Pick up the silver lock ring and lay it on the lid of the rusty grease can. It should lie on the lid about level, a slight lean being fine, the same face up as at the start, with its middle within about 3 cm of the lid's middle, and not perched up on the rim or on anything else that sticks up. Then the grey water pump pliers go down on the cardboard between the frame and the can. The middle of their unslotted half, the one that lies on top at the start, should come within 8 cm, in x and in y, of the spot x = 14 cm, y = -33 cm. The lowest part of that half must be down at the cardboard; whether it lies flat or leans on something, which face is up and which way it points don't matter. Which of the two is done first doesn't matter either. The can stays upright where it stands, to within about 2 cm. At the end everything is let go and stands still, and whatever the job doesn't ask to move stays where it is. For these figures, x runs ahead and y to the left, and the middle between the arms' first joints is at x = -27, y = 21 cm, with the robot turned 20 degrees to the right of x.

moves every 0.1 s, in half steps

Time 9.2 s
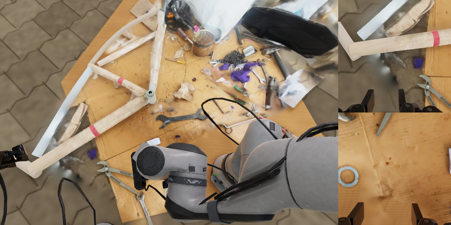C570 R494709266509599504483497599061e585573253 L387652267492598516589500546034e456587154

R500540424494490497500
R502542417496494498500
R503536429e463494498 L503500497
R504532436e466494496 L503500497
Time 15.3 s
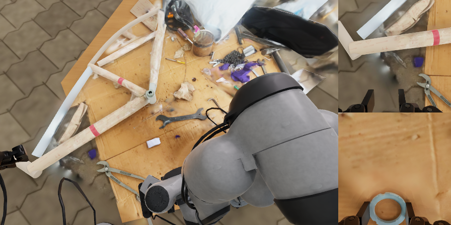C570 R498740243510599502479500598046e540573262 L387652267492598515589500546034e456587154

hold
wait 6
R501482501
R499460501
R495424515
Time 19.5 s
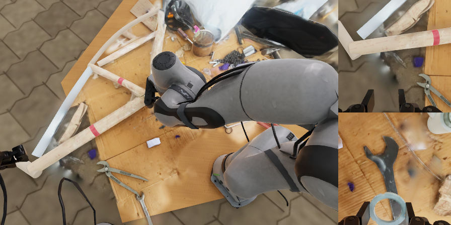C570 R503707332510599500508499600046e564569264 L387652267492598515589500546034e456587154

R517488571497498500490
R522486583497498500490
R516488567
R515488570497498500490
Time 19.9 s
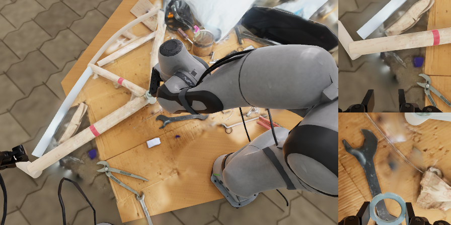C570 R508706342510599500511499599046e562569268 L387652267492598515589500546034e456587154

R515488573497498500490
R519488583497500500490
R513488567
R514488571
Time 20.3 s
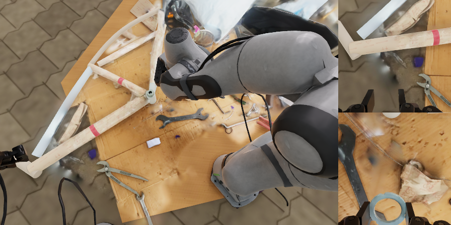C570 R512706353510599500514499599046e560570273 L387652267492598515589500546034e456587154

R515488576496498498490
R519486586497498500490
R513488570
R514488571497498500490
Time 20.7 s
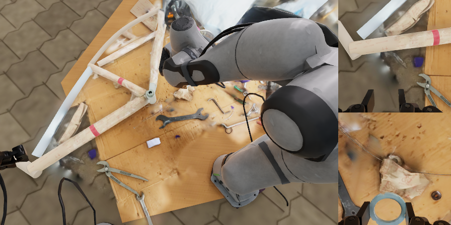C570 R517706363510599499517499599046e558571279 L387652267492598515589500546034e456587154

R515488576496498498490
R518486584497498500490
R510486570
R513488573497498500490
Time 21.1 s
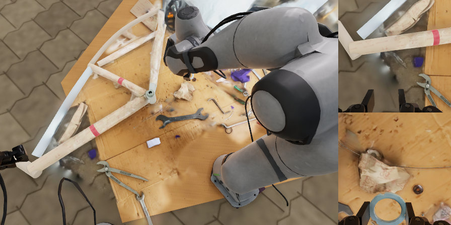C570 R522706374511599499520499598046e556572285 L387652267492598515589500546034e456587154

R512488576497498500490
R515486587496500501490
R508486571
R508486574496498501490
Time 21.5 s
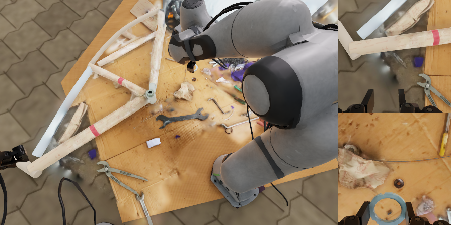C570 R527705385512599499523498597046e555574292 L387652267492598515589500546034e456587154

R505488577496498501490
R508486585496500504490
R501486569496498504490
R501488572494498505490
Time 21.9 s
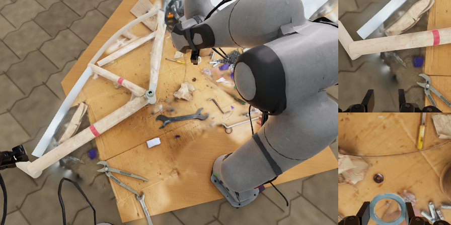C570 R532705394513599499525497597046e553576297 L387652267492598515589500546034e456587154

R500488576495500507490
R501486586495500507490
R496488569495500507490
R497490573495500507490
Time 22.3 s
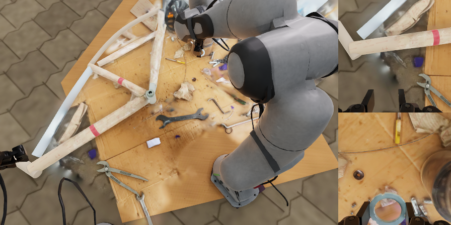C570 R537705406514599499528497596046e552580305 L387652267492598515589500546034e456587154

R495492578494500508490
R499492588495500510490
R491490570495498510490
R493494575497498508490
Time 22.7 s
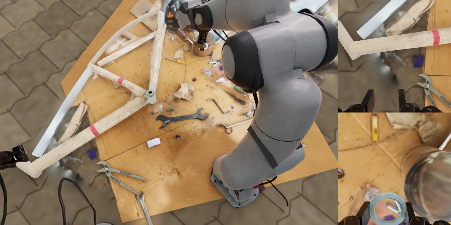C570 R541705415514599498531497595046e551584311 L387652267492598515589500546034e456587154

R492498578497498508490
R488496573495498510490
R490502575495496510490e505548558
R487506569495496510490
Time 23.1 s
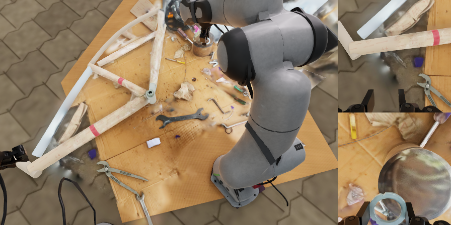C570 R546707426514599498533497594046e551590319 L387652267492598516589500546034e456587154

R483506562495494510490
R477502546495494510490
R470504536495492510490
R468506527497492511490
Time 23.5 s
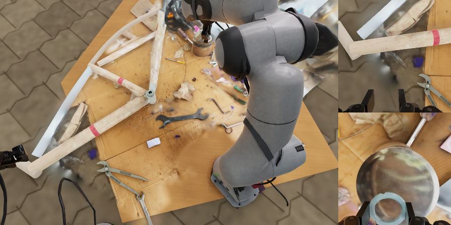C570 R548710432515599497533498594046e551595324 L387652267492598516589500546034e456587154

R466506523497492511490
R467506520497494511490
R465502518498494513490
R463500515498494513490
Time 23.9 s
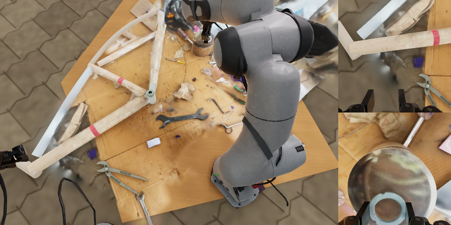C570 R549713433515599497533498594046e551597326 L387652267492598516589500546034e456587154

R463502513498494513490
R461504511498494513490
R461500511500494511490
R460496512501494513490
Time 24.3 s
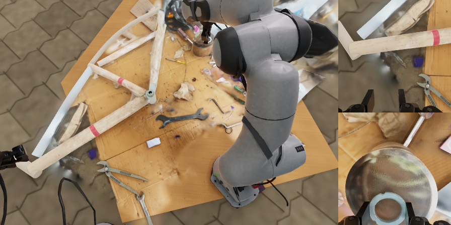C570 R549714433516599496533498594046e551598327 L387652267492598516589500546034e456587154

R461496511501494513490
R461496511501494513490
R461496511501494513490
R461496511501494513490
R466496510500494511490
R478496509500496506490
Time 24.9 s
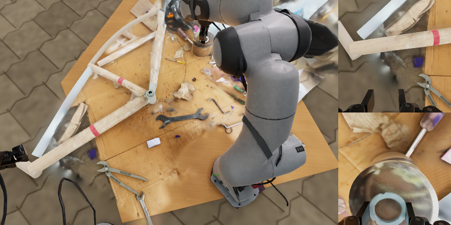C570 R545714434511599497531500595046e551599327 L387652267492598516589500546034e456587154

R490494507
R499494501
R501496499
R502496496
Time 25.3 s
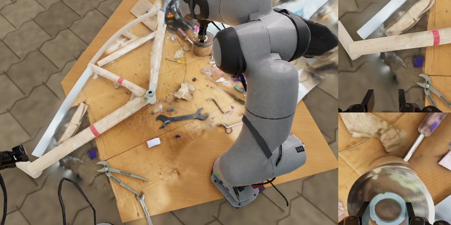C570 R544713435510599497531499595046e551599328 L387652267492598516589500546034e456587154

R502498496
R500498494
R500498494
R502498496
hold
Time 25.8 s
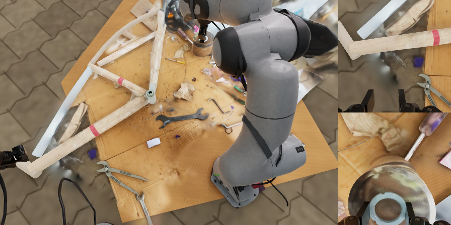C570 R544713435510599497531500595046e551599328 L387652267492598516589500546034e456587154

hold
hold
R501498499500500500515
R501498499500500500515
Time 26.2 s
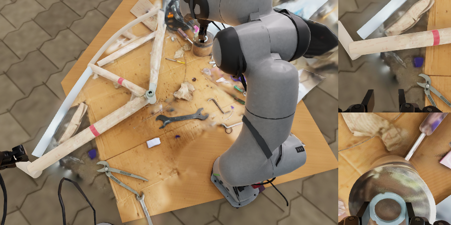C570 R544713435510599496531500595046e551599328 L387652267492598516589500546034e456587154

R500498500500500500515
R500496500500500500510
R501476499
R500454497
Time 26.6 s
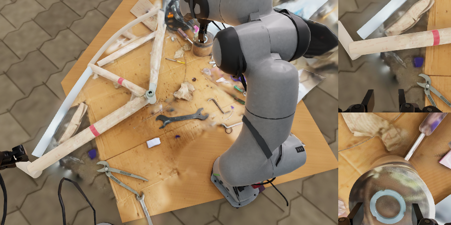C570 R544713435510599496531500595062e551599328 L387652267492598516589500546034e456587154

R490422480
R480396461
R467406435
R458428416501498501500
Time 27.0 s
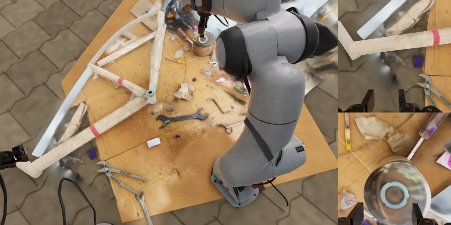C570 R541700432509600496530501595062e552593323 L387652267492598516589500546034e456587154

R453454399
R466478409
R469492407
R469500407
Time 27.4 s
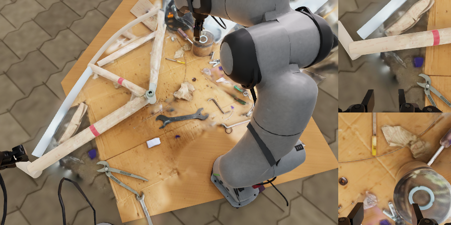C570 R534695421508600495528503596062e551586314 L387652267492598516589500546034e456587154

R464502402504504499500
R471502418507504499500
R470502417507504499500
R468504412509504498500
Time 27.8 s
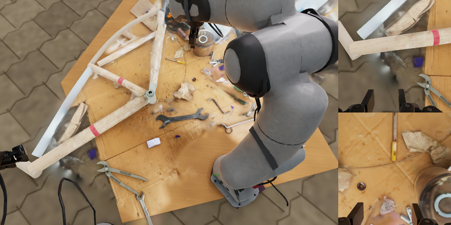C570 R528695411507600494529504596062e552582308 L387652267492598516589500546034e456587154

R464506405509502498500
R472506420507502496500
R472504417509502498500
R471504415509502498500
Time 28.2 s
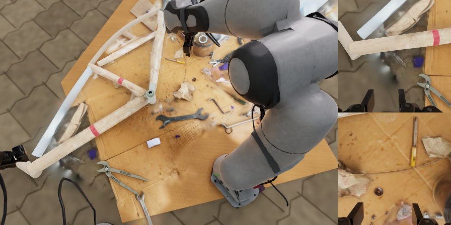C570 R522696400507600494528504596062e552578301 L387652267492598516589500546034e456587154

R467506408507502499500
R474506421507502499500
R472506420509502498500
R470506417509504498500
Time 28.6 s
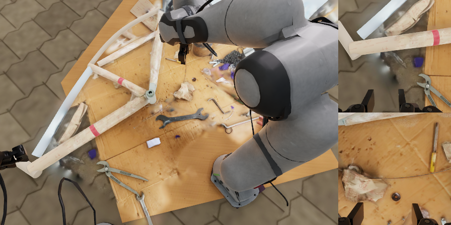C570 R516697389506600494528504596062e553576295 L387652267492598516589500546034e456587154

R466506409509504498500
R473504424508502500500
R472504422508502500500
R472506420508502500500
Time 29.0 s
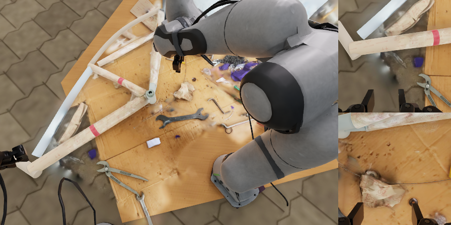C570 R510698379506600494527504596062e553573289 L387652267492598516589500546034e456587154

R466508409508504500500
R471506424508504500500
R471506421508504500500
R468506418507504502500
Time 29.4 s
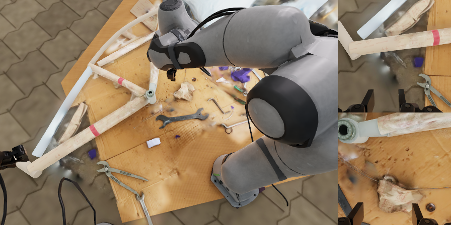C570 R504699368507600495527503596062e554572284 L387652267492598516589500546034e456587154

R464506411507504502500
R471506424507504502500
R468506421508504503500
R467506419507504505500
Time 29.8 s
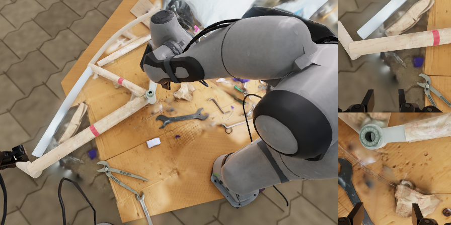C570 R499700359507600496527502596062e555571280 L387652267492598516589500546034e456587154

R461508411507504505500
R469506425507504505500
R468506421507504505500
R467506419505506506500
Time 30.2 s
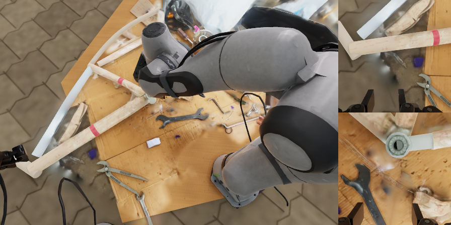C570 R492701348507600496526502597062e555570275 L387652267492598516589500546034e456587154

R461508411505506506500
R472506425505504506500
R471506424506504503500
R469506419506504503500
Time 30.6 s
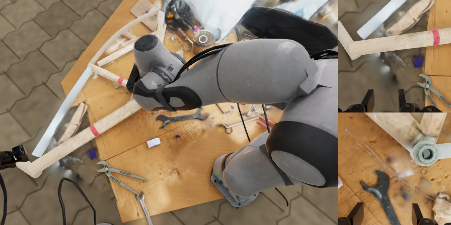C570 R486702337506600496526502597062e556570272 L387652267492598516589500546034e456587154

R463508412507506505500
R471508427505506506500
R472508425505506506500
R472508425505506506500
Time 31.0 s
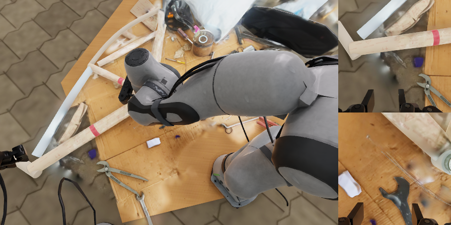C570 R480703327505600497525502597062e556570269 L387652267492598516589500546034e456587154

R465508418507504505500
R473506430507504505500
R472506428506504503500
R472508425504506504500
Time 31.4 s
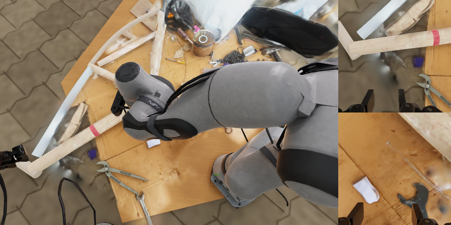C570 R473704316505600497525501597062e555570267 L387652267492598516589500546034e456587154

R465508418505506506500
R473508432505506506500
R472510431504504504500
R471512427504506504500
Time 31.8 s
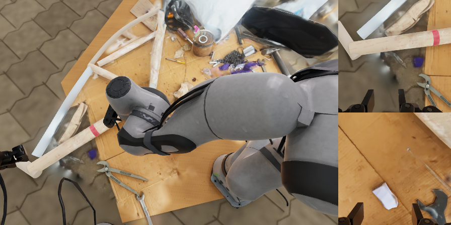C570 R468704305504600498525501597062e554570265 L387652267492598516589500546034e456587154

R464514419504506504500
R469514434504506504500
R466516431503504506500
R462516429501504504500
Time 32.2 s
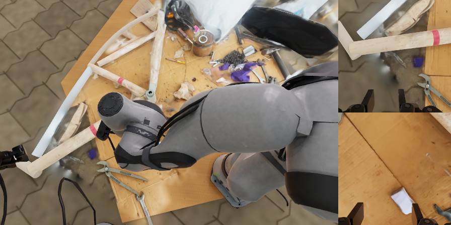C570 R463705296503600499524500597062e554570264 L387652267492598516589500546034e456587154

R455518422501506504500
R460516433501506504500
R456516432501504504500
R455516430
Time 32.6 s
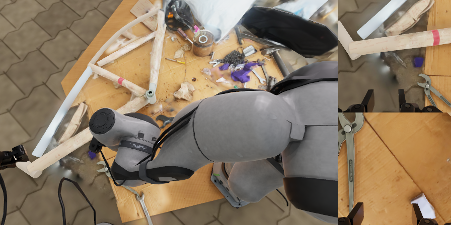C570 R457706284502600499525500597062e551571264 L387652267492598516589500546034e456587154

R451516426
R457516439
R460516445
R465516453
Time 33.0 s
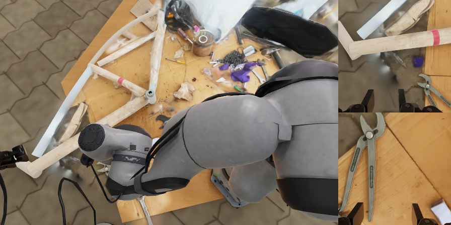C570 R452707274502600499525501597062e547571265 L387652267492598516589500546034e456587154

R468516459
R472514463
R476514471
R480512475
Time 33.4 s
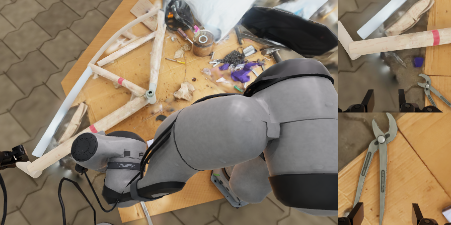C570 R448707269502600499525501597062e544572267 L387652267492598516589500546034e456587154

R483512478
R484512480
R485512481
R485510481504502504500
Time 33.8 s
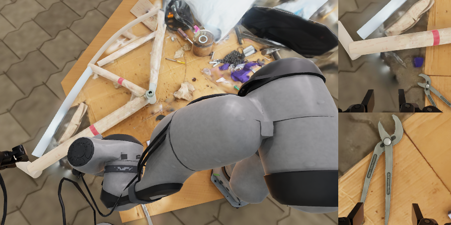C570 R447708266502600498525501597062e543572267 L387652267492598516589500546034e456587154

R488510484
R491510490
R495510494
R494508497
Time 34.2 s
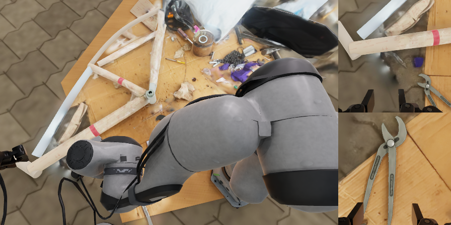C570 R446708265501600499525501597062e542573268 L387652267492598516589500546034e456587154

R494508497
R496508498
R497508497
R500506497
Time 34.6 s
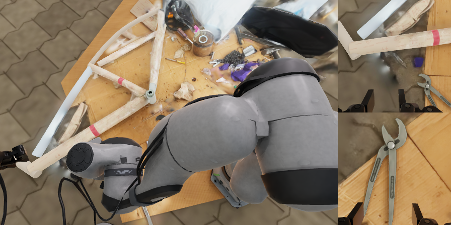C570 R445709264500600500526500597062e542573268 L387652267492598516589500546034e456587154

R503504500
R503502503
R504500504
R504500504
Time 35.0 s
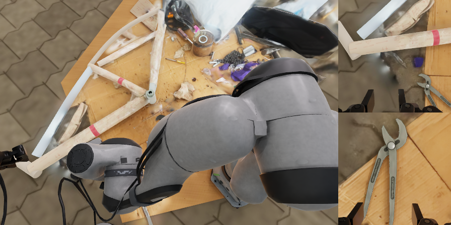C570 R445709264500600500526500597062e541573268 L387652267492598516589500546034e456587154

R504500502
R504500502
hold
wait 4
R501520501500500500472
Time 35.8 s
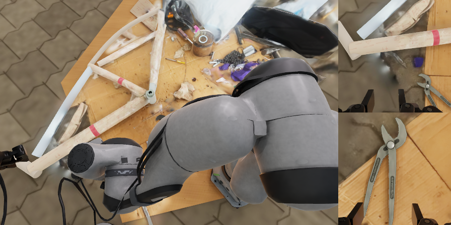C570 R445709264500600500526500597062e541573268 L387652267492598516589500546034e456587154

R501542501500500500471
R500572500500502500474
R499594496499502499484
R496592493496504498494
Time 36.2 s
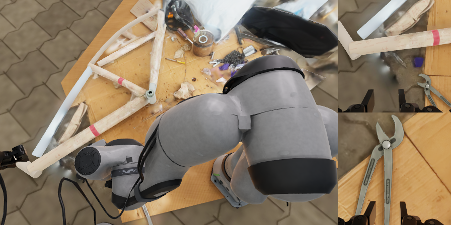C570 R446715265499600502525498597032e538574270 L387652267492598516589500546034e456587154

R495592491494504497500
R492584494494504497500
R489574494
R488552492
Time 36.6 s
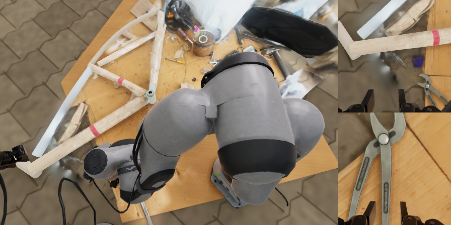C570 R447728265500600501526499597033e529578276 L387652267492598516589500546034e456587154

R485542492
R483536494
R482534495
R483534496
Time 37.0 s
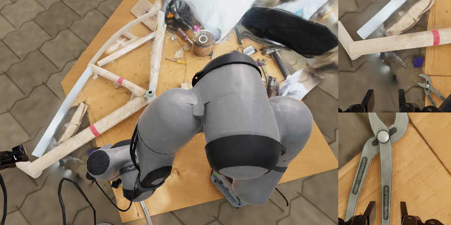C570 R447733265500600501526499597033e525581278 L387652267492598516589500546034e456587154

R483530496
R483528496
R483526496
R483528496
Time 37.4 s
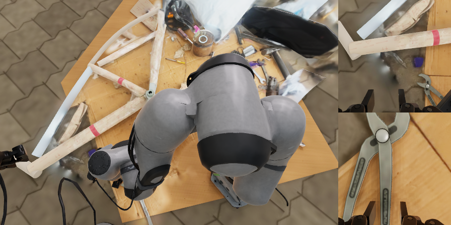C570 R447736265500600501526499597033e522583279 L387652267492598516589500546034e456587154

R483526496
R483520496
R483514496
R485510498
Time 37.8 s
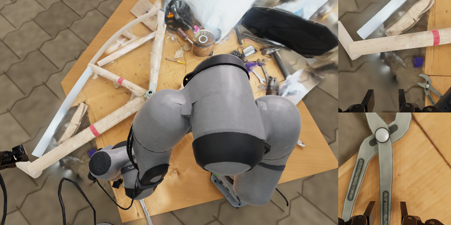C570 R447738265500600500526500597033e521584279 L387652267492598516589500546034e456587154

R485508498
R485508498
R487508498
R493508498
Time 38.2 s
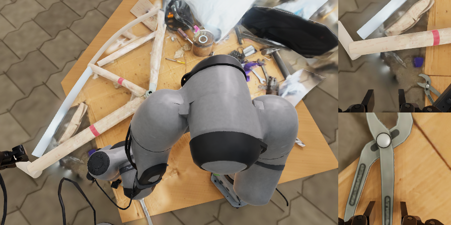C570 R446739265500600500527500596033e519585280 L387652267492598516589500546034e456587154

R497504500
hold
hold
R503496500
